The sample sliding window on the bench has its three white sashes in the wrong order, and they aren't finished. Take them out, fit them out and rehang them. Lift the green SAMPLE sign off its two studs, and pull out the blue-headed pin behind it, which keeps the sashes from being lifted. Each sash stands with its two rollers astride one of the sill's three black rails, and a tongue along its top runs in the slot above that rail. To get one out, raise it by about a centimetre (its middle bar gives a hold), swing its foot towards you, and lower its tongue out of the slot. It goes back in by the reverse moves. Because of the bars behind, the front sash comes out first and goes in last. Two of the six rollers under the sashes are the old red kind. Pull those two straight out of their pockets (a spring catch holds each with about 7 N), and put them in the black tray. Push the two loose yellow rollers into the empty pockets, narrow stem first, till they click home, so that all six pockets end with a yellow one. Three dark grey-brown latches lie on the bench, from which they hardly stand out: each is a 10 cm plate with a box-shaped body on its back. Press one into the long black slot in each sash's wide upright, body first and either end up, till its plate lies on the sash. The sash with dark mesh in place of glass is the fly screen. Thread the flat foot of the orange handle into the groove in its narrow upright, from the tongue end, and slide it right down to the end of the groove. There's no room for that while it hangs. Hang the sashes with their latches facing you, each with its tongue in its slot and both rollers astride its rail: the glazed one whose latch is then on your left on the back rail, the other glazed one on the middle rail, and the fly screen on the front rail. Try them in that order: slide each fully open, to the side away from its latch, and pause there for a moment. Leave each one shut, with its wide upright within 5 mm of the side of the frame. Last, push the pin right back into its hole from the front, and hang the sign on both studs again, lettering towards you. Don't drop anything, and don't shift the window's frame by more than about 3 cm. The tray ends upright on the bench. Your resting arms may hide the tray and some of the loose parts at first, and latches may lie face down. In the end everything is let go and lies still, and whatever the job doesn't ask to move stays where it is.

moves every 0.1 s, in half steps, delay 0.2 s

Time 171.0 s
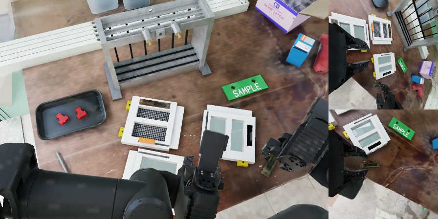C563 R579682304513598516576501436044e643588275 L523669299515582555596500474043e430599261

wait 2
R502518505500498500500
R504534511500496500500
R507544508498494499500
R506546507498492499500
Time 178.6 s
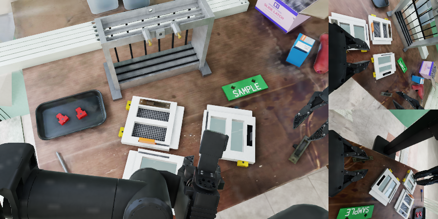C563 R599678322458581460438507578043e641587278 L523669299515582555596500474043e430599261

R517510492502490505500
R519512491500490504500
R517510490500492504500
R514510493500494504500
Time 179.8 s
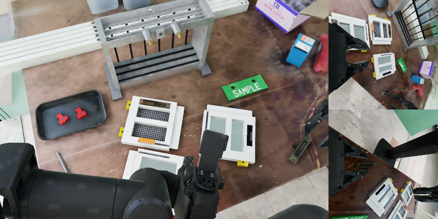C563 R607683319458579455427500568043e636595283 L523669299515582555596500474043e430599261

hold
hold
R490526487501498498500
R480550476501496498500
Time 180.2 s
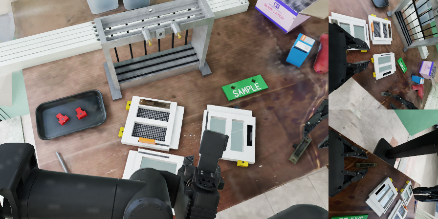C563 R607683318458579455427500568043e636596283 L523669299515582555596500474043e430599261

R481542474
R487526481
R490520487
R493512492499498502460
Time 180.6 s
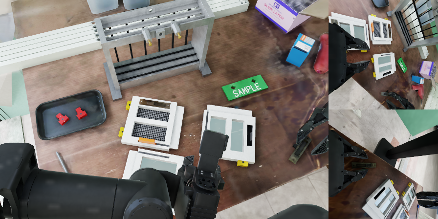C563 R604690315459579455425500567043e636597283 L523669299515582555596500474043e430599261

R495504496499498502460
R498502499500500500466
R501502498500500500479
R501502498500500500479
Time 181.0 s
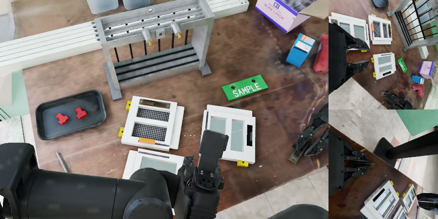C563 R603691314459579454425499566022e635598283 L523669299515582555596500474043e430599261

R501502498498500499479
R496462500
R493422501498496499490
R470422513501486498490
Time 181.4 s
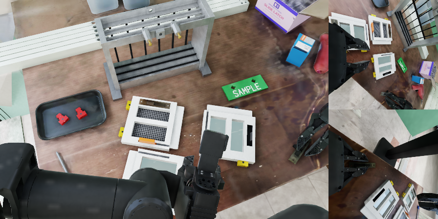C563 R603691313460579453425501566022e636597283 L523669299515582555596500474043e430599261

R443450520500478496490
R439470519499480497490
R438480521499478497490
R436488520496474494490
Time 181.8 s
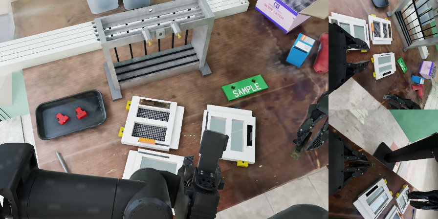C563 R597680315467579448419505558022e637592283 L523669299515582555596500474043e430599261

R437490518496480498490
R439490519496480498490
R439490519496476494490
R437490518499478497490
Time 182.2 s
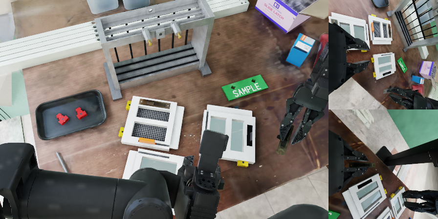C563 R587678317477578442412509546022e631595289 L523669299515582555596500474043e430599261

R444490517499480497490
R452492518498482495490
R447492516497482497490
R464494512496488498490e455490532
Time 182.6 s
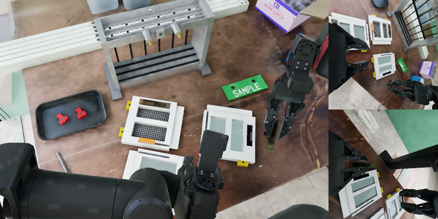C563 R576676320491577437406514531022e621599297 L523669299515582555596500474043e430599261

R479504508499490497490
R488514508501494498490
R487516505500494500490
R489514504e473496516
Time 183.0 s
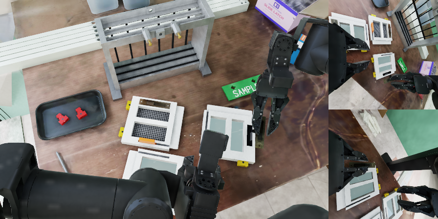C563 R569677322498576435404516523022e612599303 L523669299515582555596500474043e430599261

R490512502498496499490e473490516
R496510505
R492510503501496498490
R492510503
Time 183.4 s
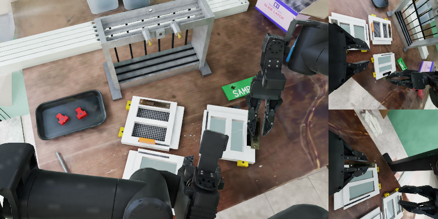C563 R567680323500576435403517520022e607599305 L523669299515582555596500474043e430599261

R495506502e483494510
Re488492508
R503498503
R499496502
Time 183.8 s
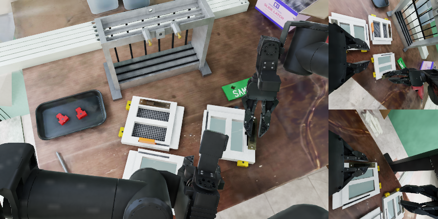C563 R565681323501576435403517519022e604600306 L523669299515582555596500474043e430599261

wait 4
R500508496499498497490
R500516491499496497490
R497514492
R499506497e489498504
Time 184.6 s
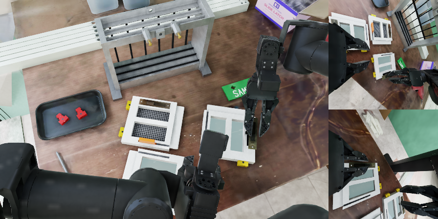C563 R566682323502576435403518518022e604599307 L523669299515582555596500474043e430599261

R500508500
R501514503
R498518499
R499520497
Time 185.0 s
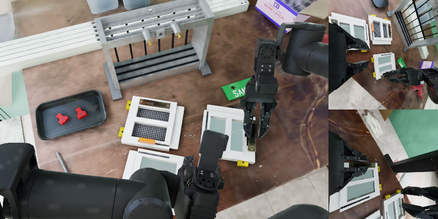C563 R566684322503576435403518517022e602599307 L523669299515582555596500474043e430599261

R497514503e470504508
R492508507e465502510
R499508508504498506490
R503508503508498517490
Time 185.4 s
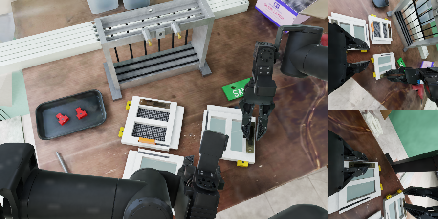C563 R565686322502575434403517517022e599601308 L523669299515582555596500474043e430599261

R504510500508500521490
R505510498508502521490
R503508497505502513490
R503502497
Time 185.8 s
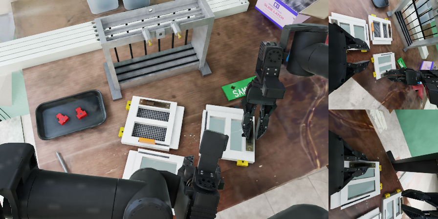C563 R565687323494579438401505516023e600601308 L523669299515582555596500474043e430599261

R503502499500500500514
R503502499500500500507
R503502499500500500505
hold
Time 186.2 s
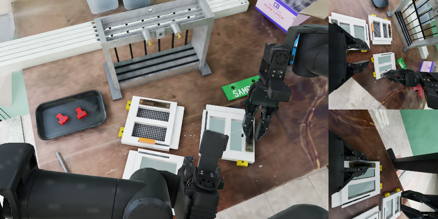C563 R565688323491579440401501517026e602601307 L523669299515582555596500474043e430599261

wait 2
R500486500
R500474500
R499480502500500500479
R500492500500500500479e498488505
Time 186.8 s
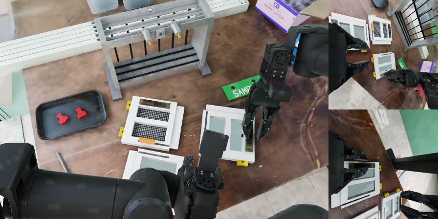C563 R565687323490579440401501517029e603600307 L523669299515582555596500474043e430599261

R501500498498500499484
hold
hold
hold
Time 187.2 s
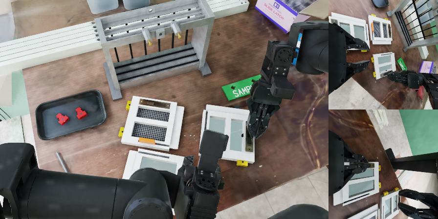C563 R565685323490579439402501518007e604598307 L523669299515582555596500474043e430599261

hold
hold
R500506500
R502512501
R502514501502500501500
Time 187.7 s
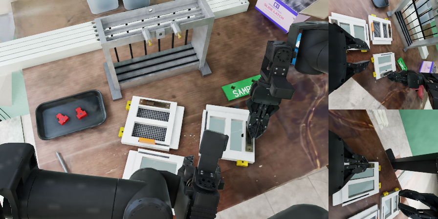C563 R565685323490579439401501517005e603598307 L523669299515582555596500474043e430599261

R502514501
R501512503
R502514501
R500508500
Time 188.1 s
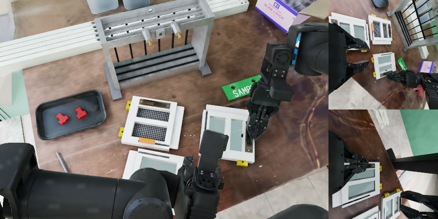C563 R566687323490579440401501517005e602600307 L523669299515582555596500474043e430599261

R501508498
R501508498
R501506498
R501506498
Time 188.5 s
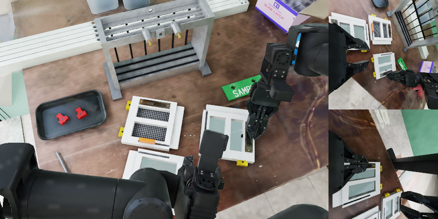C563 R566688323490579440401500516005e601601307 L523669299515582555596500474043e430599261

R501506498
R501508498
R501508498
R501506498
R501506498
R501508498
R501508498
R501506498
R497478497501504498500 L472498490
R492448494502506496500 L444494479
R491426496503506497500 L428494474
R478450495507512494529 L431494473
R468476488508520493529 L429494473
R464486482507520490523 L430494475
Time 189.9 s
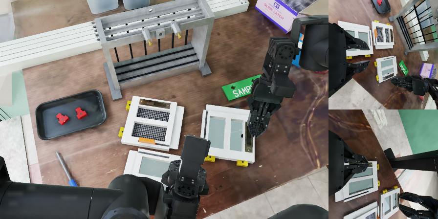C563 R564680322490581442402503521008e609591306 L513668296515582555596500474043e420596254

R464490482507520490509 L430492475
R462496481509522491500 L430492475
R465500480509522491500 L430492475
R465498480509522491500 L430494475
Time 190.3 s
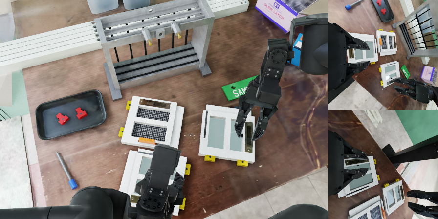C563 R557678320488584447406508534034e616584303 L501667291515582555596500473043e409592243

R462498481508522488500 L428494474
R464500482508520488500 L430492475
R462500481509520491500e506498496 L429492477
R463500479509522491500e503500497 L429492477e481492386
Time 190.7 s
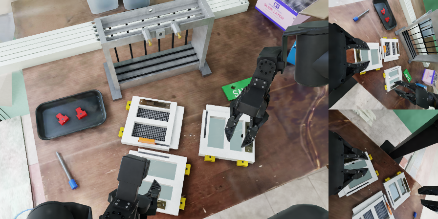C563 R549678316487589455415513552034e620580301 L485666285516582555596500473043e399587223

R463500479507522490500 L429492477e490496384
R456500476508524488500 L457494488
R443500475511528485500 L484496497
R439500470512530483500
